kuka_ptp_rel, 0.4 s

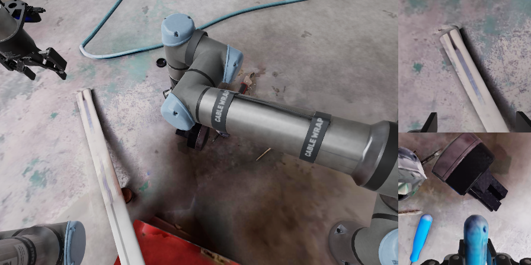R joints -30 -123 -75 -71 90 219, 467 41 124, 0 0 -100, -35 94 0, 26. L joints -82 -86 -103 -81 90 8, 470 431 260, 1 0 -100, 0 -100 0, 88. Camera 76 0 768, 39 -1 -92, -1 -100 1

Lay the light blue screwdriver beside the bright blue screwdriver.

R: PTP_REL {A1 -1.34, A2 -5.10, A3 -0.83, A4 6.01, A5 0.09, A6 6.32}
R: GRIP(0.4)
L: GRIP(87.2)
